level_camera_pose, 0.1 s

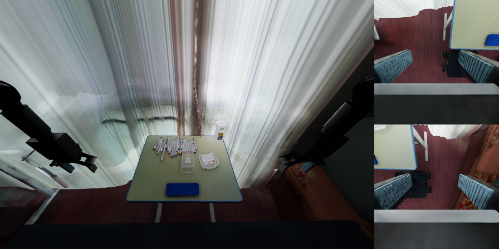R 429 466 267, -1 100 0, 100 1 1, 84. L -438 466 272, 0 100 4, 100 0 2, 84. Base. Camera 739, -1 63 78, 100 1 0
R607616317499600500600501501084 L390616318500600504600500502084 B500500500

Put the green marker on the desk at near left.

R607616317499600500600502501084 B510499500
